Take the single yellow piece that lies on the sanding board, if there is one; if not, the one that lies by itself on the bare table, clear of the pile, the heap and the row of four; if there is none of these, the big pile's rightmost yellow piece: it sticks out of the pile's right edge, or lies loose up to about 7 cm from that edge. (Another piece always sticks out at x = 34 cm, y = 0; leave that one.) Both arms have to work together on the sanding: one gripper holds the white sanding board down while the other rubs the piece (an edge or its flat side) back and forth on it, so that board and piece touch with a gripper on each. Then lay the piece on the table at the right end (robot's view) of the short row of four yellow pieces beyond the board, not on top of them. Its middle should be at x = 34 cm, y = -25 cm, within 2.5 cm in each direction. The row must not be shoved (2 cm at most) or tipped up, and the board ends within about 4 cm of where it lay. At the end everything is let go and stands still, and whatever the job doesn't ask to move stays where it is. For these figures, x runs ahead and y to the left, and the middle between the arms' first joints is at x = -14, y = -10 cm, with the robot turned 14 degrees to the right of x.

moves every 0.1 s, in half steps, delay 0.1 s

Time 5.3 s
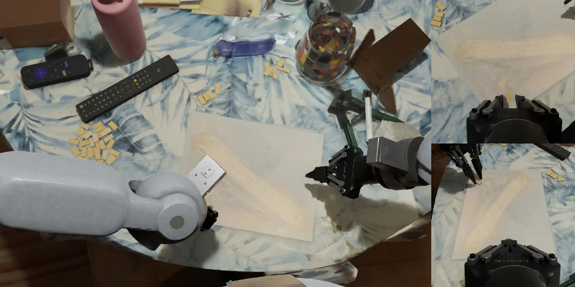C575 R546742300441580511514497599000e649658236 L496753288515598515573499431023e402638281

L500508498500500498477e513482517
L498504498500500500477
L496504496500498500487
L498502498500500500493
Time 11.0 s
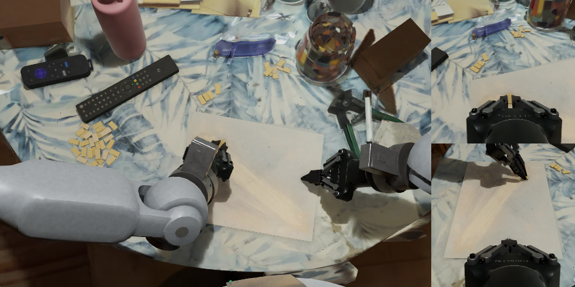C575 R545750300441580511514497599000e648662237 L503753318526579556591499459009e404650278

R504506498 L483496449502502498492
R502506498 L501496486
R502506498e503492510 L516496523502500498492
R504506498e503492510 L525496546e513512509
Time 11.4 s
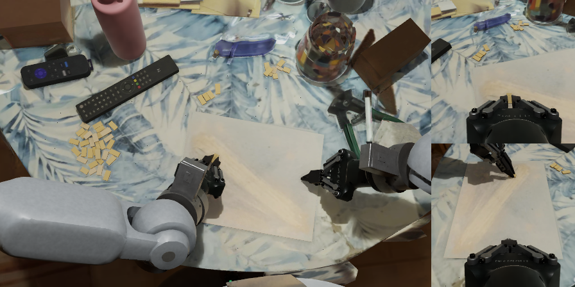C575 R545750300440580511514497599000e648661238 L503753314527578557591499459009e401650275

R504506498 L521494552504500498492e512512507
R504506498 L505494514504500496492
R504506498 L489494479506498498492
R504506498 L483498453
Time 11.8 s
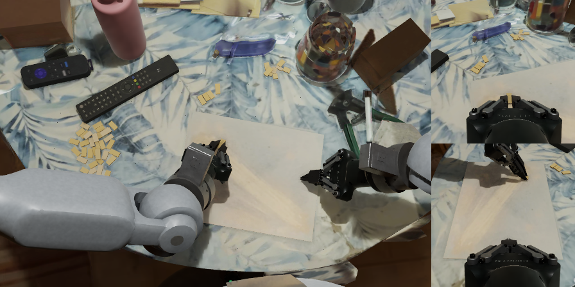C575 R545750300440580511514496599000e648661238 L503753318527576560591500459009e402652275

R504506498 L487496449502502496492
R504506498 L499496488
R504506498 L516496523502500498492
R504506498 L527496546e513512509
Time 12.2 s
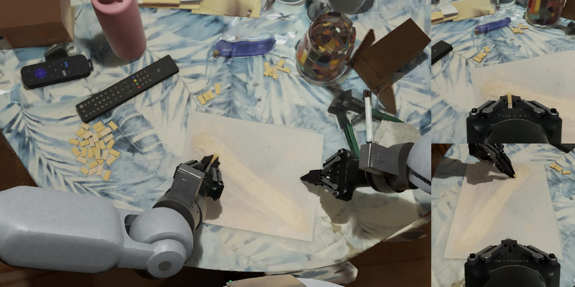C575 R545750300440580511514496599000e648661238 L503753315528575560591499459009e400653272

R504506498 L521496552504500498492e512512505
R504506498 L503496516
R504506498e503492510 L489496483504500498492
R504506498e503492510 L490496471
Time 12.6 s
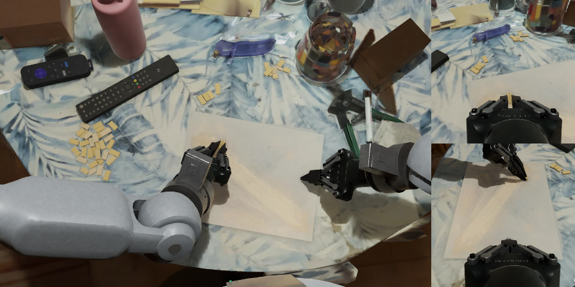C575 R545750300440580511514497599000e648660239 L503753319529573562591500459009e401654273

R504506498 L499486482
R504506498 L502476494
R504506498 L504470502
R504506498 L504472504
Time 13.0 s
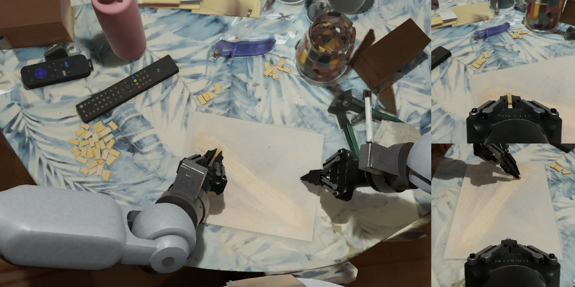C575 R545750300441580511514496599000e648660239 L503751316529574561591499458009e400654271

R504506498 L504474506e493498491
R504506498 L504478504e493500491
R504506498 L504480502
R504506498 L504480502
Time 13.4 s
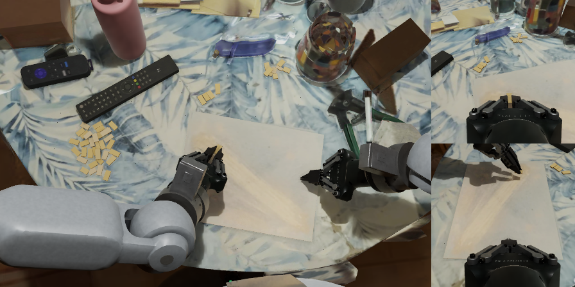C575 R545750300441580511514496599000e648660239 L503748316529573562591499458009e398653270

R504506498 L504478504
R504506498 L504482506
R504506498 L504488504
R504506498 L504490504
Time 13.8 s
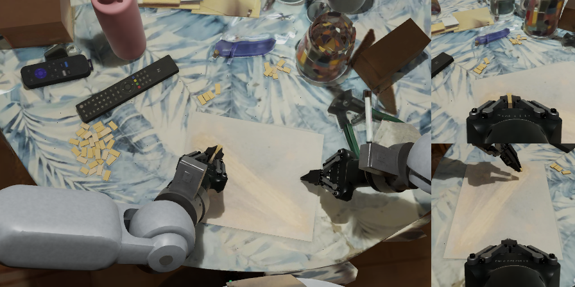C575 R545750300441580511514496599000e648660239 L503747316529573561591499458009e398652270

R504506498 L504490504
R504506498 L504490504
R504506498 L502492502
R504506498 L502496502
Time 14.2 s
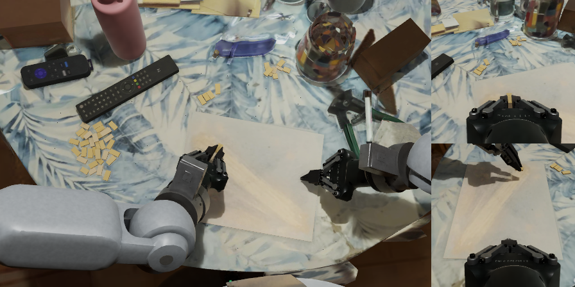C575 R545750300441580511514496599000e649659239 L503746316529573562591499458009e398652270

R504506498
R504506498
R504506498
R504506498
R504506498
R504506498
R508478499 L502488528494488500492
R514450501 L504478554488476501492
R506450506 L508474553494482500492
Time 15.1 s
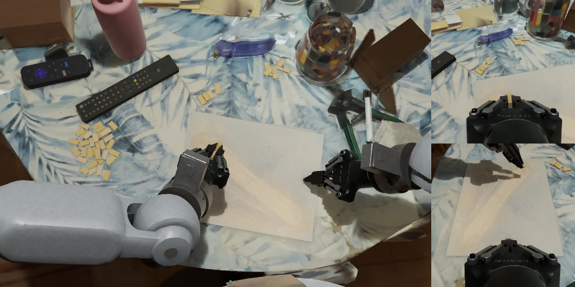C575 R547747299442581510514498599000e650656240 L504744321523576560594497467009e401653273

R507448513 L506488553492482499492
R517442513 L502500560486474501492
R517450517 L506490563494482502492e531520518
R523456516 L502500560494480502492e533524514
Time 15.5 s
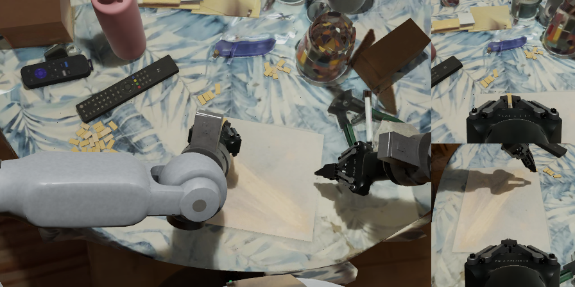C575 R551738302442581511514497599000e653648240 L505741332516580558598496479009e407654279

R533454516 L502514560490472501492
R529464520 L506506555494480502492
R531468518 L500514554494480504492
R535468516 L498520556492476503492
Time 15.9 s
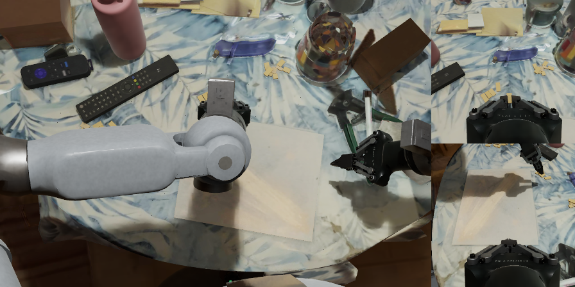C575 R557732303441580510514498599000e656638241 L506744341506584554600496495009e415658283

R539474523 L502514554494478502492
R517486513 L493524538496480502492
R500492506 L496528526496484502492
R494492502 L497530518494486504492
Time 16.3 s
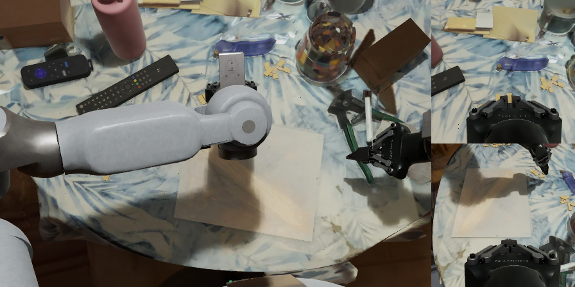C575 R563730306442581510514497599000e657632241 L507748349498586551600497508009e423660287

R494492502 L497522520496488502492
R494492504 L497520516498490502492
R492492503 L495518510498490502492e517494511
R494494504 L500512504498494500492e513488513
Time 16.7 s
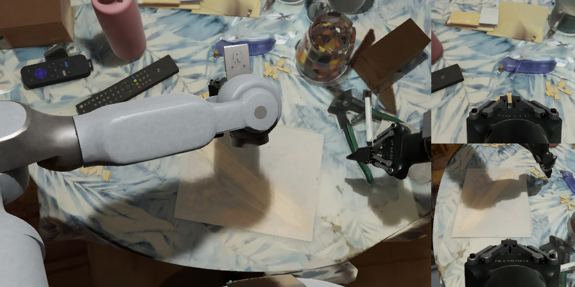C575 R563729306442581511514497599000e657632241 L507751352493587549599499516009e428661288

R496496502 L496510506
R498496502 L496514502
L496516500
L498518498
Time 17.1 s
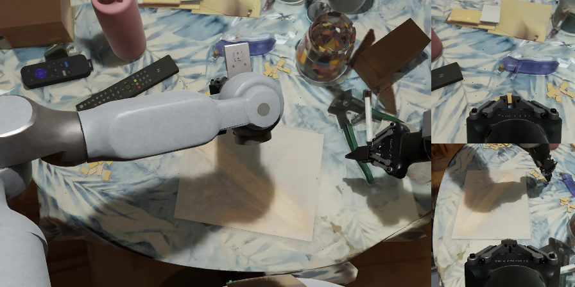C575 R562729306441580511514497599000e657632241 L507752353493587549599499516009e429660290

L500514498
L500510498e504492506
L500506498e502490506
hold
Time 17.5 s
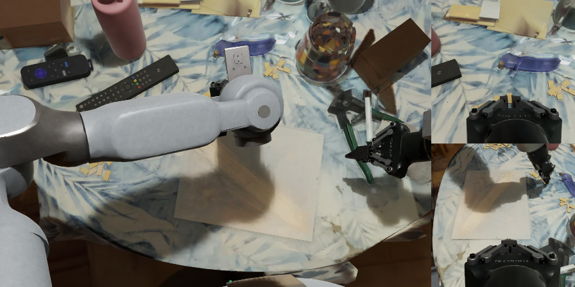C575 R562729306441580511514497599000e657632241 L507754353493587549599499516009e429660290

hold
hold
L498502500500500500514
L498502500500500500510
L498500500500500500508
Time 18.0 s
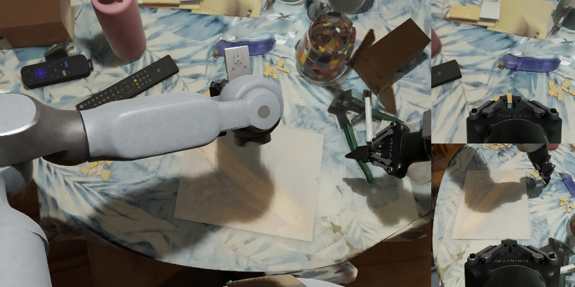C575 R562729306441580511514497599000e657632241 L507754353493587549599499516017e429660290

hold
hold
hold
L498486500
L500472498
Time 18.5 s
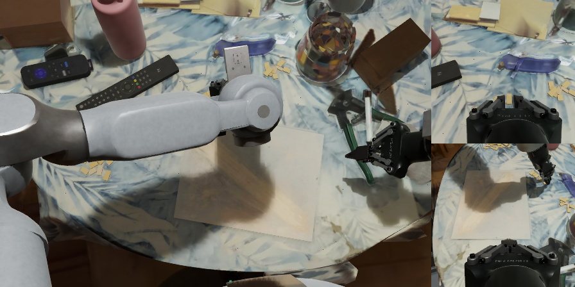C575 R562729306441580511514497599000e657632241 L506754353493587548599499517017e429659290

L504440502
L508416503
L508408505
L510416501
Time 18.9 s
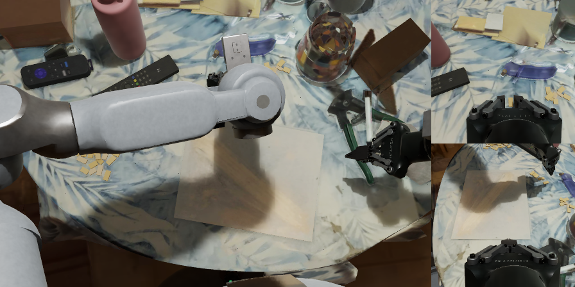C575 R562729306441580511514497599000e657632241 L506740353492587548599499517017e427654292

L508450501
L508480503e501482508
Le502488506
L504496502
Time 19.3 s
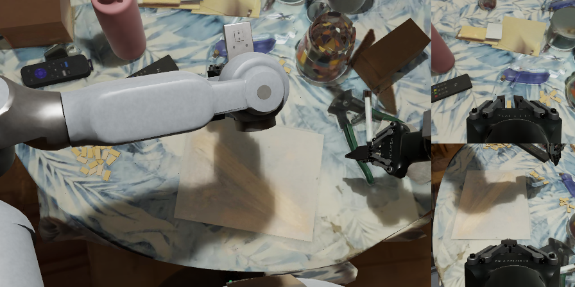C575 R562729306441580511514497599000e657632241 L506735353493587548599499517017e426651293

L506496500
L506496500
L506496500
L504496500
hold
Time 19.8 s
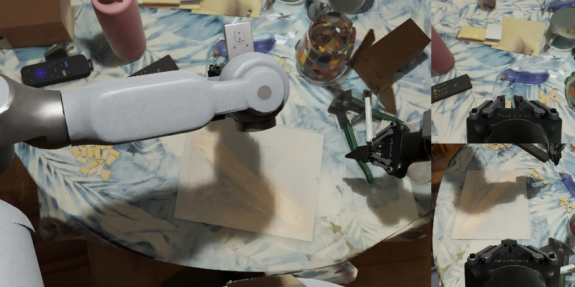C575 R562729306441580511514497599000e657632241 L506735353493587548599499516017e426650293

hold
hold
hold
hold
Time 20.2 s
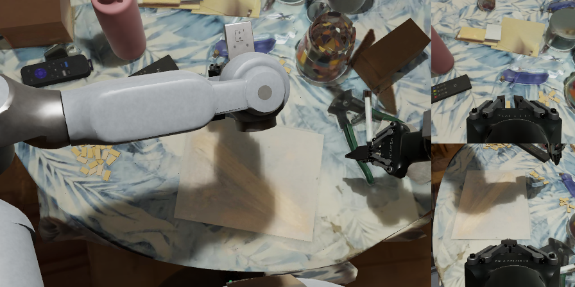C575 R562729306441580511514497599000e657632241 L506734353493587549599499516017e426650293

hold
hold
hold
hold
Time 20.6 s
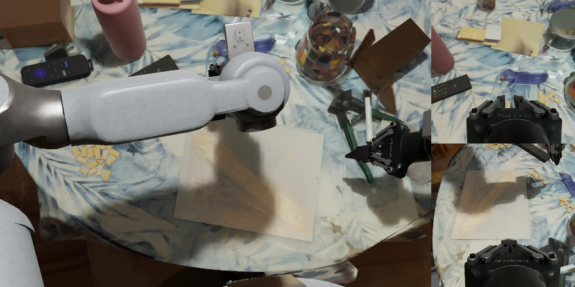C575 R562729306441580511514497599000e657632241 L507734353493587549599499516017e426650293

hold
hold
hold
hold
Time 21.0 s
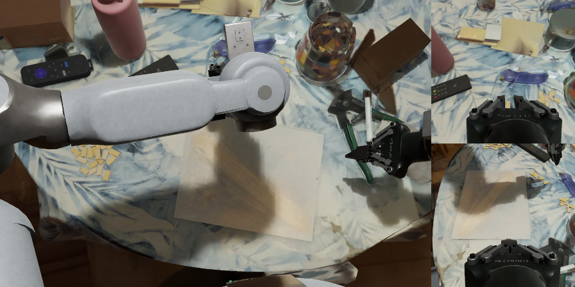C575 R562729306441580511514497599000e657632241 L507734353493587549599499516017e426650293

done
